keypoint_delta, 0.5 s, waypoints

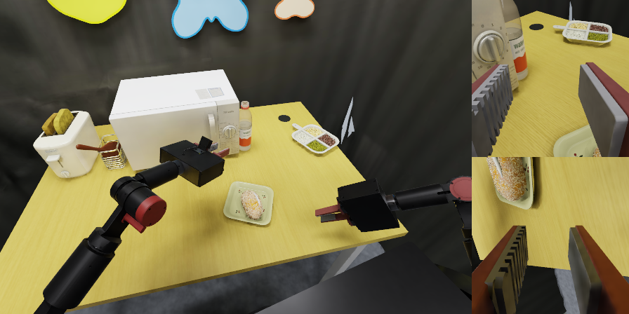R 233 542 337, -75 63 19, 61 78 -16, 22. L -51 434 492, 56 32 76, 80 0 -59, 36. Base. Head -20 43. Camera 637, -1 69 73, 100 1 0

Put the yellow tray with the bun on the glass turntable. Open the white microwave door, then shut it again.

R500500500503504499497497501 L500500500496500503504500497 B524504506 E500500
